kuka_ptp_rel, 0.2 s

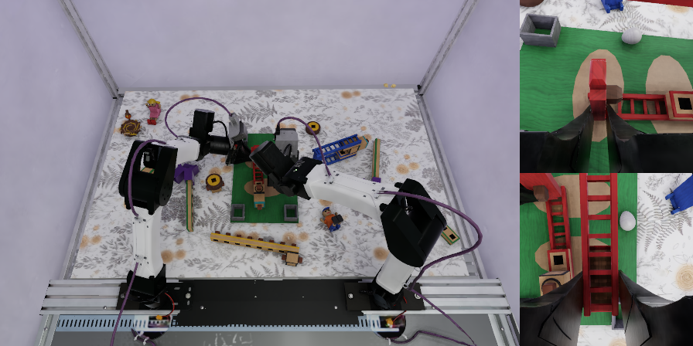R joints 50 98 71 -29 33 41, 317 -38 112, 72 0 -69, 0 -100 -1, 31. L joints -14 125 76 4 67 40, 424 49 46, 5 -96 -29, -100 -7 3, 11. Camera -169 11 944, 51 1 -86, 1 -100 -1

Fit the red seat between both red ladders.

R: PTP_REL {A1 0.05, A2 0.05, A3 -0.19, A4 0.13, A5 -0.14, A6 -0.09}
R: GRIP(0.0)
L: PTP_REL {A1 -0.02, A2 0.01, A3 0.05, A4 0.03, A5 0.02, A6 -0.07}
L: GRIP(0.0)
